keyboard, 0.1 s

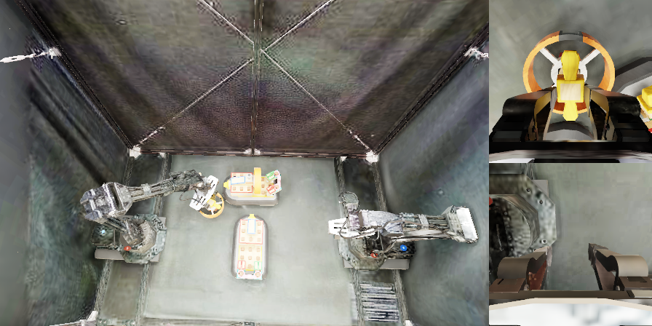R 358 1028 209, -1 100 -1, -100 -1 3, 45. L -149 1143 373, 10 99 -4, 50 -2 87, 31. Camera 1228, 0 90 44, 100 0 0

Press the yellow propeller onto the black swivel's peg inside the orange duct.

L> x31
